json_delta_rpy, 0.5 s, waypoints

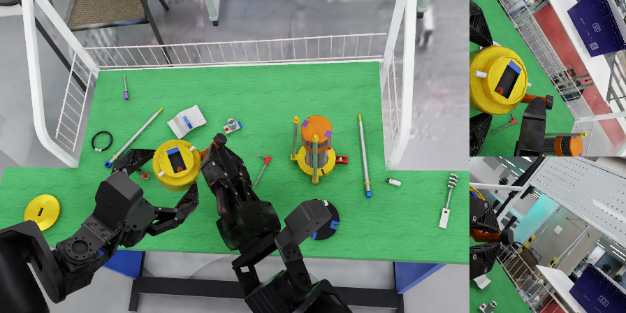R 452 -24 197, 88 48 -2, 29 -58 -76, 13. L 432 42 178, 79 -31 -52, -51 -81 -29, 81. Camera 160 -200 874, 38 19 -91, 10 -98 -16

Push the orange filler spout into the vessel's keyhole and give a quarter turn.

{"right": {"position": {"x": -4.7, "y": -1.0, "z": -2.9}, "rotation": {"roll": 6.9, "pitch": -12.5, "yaw": -3.2}, "grip": 0.00}, "left": {"position": {"x": -1.4, "y": -1.4, "z": -1.8}, "rotation": {"roll": 0.0, "pitch": 0.3, "yaw": -0.2}, "grip": 0.43}}
